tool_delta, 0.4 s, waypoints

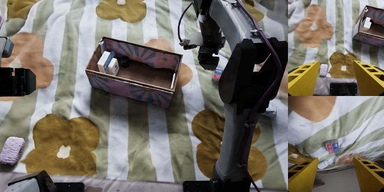R 269 554 439, 41 91 -3, 38 -14 92, 78. L -314 442 257, 0 88 47, 100 -1 2, 74. Camera 704, 3 89 45, 100 -3 0

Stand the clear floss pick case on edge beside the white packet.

R492492549512486489502 L500500500500500500499
